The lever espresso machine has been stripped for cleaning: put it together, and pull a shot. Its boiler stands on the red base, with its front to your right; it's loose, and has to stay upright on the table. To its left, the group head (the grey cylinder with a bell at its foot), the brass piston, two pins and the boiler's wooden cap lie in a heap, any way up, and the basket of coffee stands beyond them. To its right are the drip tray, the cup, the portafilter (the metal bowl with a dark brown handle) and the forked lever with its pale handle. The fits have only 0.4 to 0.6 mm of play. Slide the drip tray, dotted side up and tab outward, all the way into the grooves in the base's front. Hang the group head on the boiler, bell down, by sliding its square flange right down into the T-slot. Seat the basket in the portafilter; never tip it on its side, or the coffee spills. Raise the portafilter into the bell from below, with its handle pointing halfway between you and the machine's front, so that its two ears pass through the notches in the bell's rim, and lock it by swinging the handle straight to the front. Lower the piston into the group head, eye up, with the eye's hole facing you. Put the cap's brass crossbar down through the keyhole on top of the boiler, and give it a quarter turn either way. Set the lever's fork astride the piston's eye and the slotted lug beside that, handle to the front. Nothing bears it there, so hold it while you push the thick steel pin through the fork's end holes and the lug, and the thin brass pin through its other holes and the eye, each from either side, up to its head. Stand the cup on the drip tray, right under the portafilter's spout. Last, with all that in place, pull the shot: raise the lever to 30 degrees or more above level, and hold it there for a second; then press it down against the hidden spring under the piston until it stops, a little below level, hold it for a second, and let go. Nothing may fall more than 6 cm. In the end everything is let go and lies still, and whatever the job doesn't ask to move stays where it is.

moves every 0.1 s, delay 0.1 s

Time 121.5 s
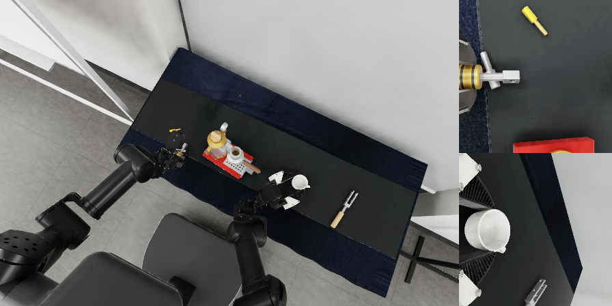C575 R574787294578550538544500410060e515694198 L442791323512592537586509449029e387694247

R498477501 L498476500
R498479502 L499478501
R498484502 L500484502
R497493500 L499493500
R498498500 L499498500
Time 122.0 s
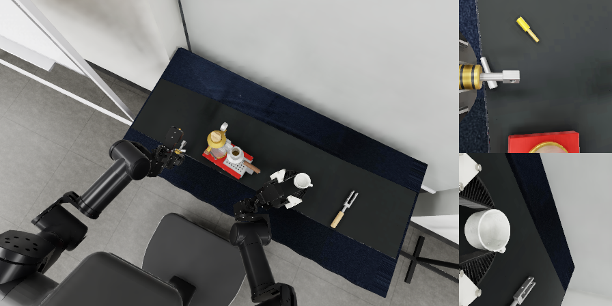C575 R574778294578550538544500410060e522694192 L443782323512592537586509449029e385694246

R499501499
hold
hold
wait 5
R494501500500498500490
R489502500500497500490
